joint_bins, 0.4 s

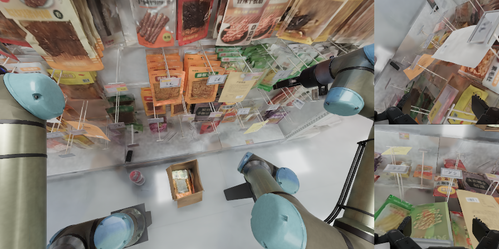R joints 45 -128 111 -96 -70 -42, 374 -420 854, 50 0 -87, -3 100 -2, 87. L joints 89 -110 94 -100 -83 64, 438 530 904, 43 13 -90, 78 44 44, 88. Camera 24 160 1314, 45 -20 -87, -25 -96 9

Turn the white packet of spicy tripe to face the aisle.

128 128 128 128 128 128 255 133 132 124 127 128 152 255
